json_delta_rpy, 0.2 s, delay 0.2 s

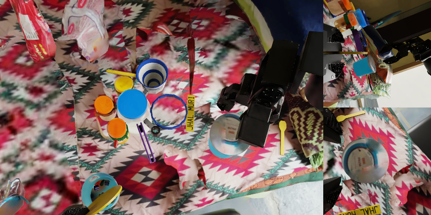R 346 -244 173, 0 0 -100, 56 83 0, 62. L 201 182 130, 42 -91 0, -84 -39 -37, 5. Camera 158 6 865, 34 -8 -94, -23 -97 0

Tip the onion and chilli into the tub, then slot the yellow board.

{"right": {"position": {"x": 7.7, "y": 1.9, "z": -0.1}, "rotation": {"roll": 0.5, "pitch": 0.1, "yaw": -1.2}, "grip": 0.51}, "left": {"position": {"x": -0.2, "y": 0.5, "z": 12.8}, "grip": 0.00}}
